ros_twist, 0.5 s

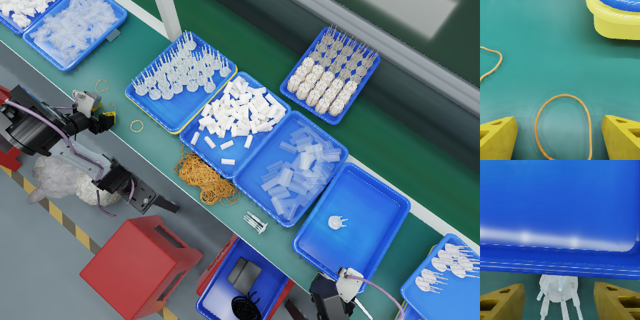R 159 -271 67, 49 6 -87, 13 -99 1, 49. L 143 643 13, 82 6 -57, 8 -100 1, 62. Camera 92 3 947, 21 16 -96, 62 -78 0

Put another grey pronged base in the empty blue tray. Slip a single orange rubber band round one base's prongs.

right_twist: {linear: {x: 0.000, y: 0.002, z: 0.001}, angular: {x: 0.01, y: 0.00, z: 0.00}}
right_gripper: {position: 0.048}
left_twist: {linear: {x: 0.000, y: 0.001, z: 0.000}, angular: {x: 0.00, y: 0.00, z: 0.00}}
left_gripper: {position: 0.062}
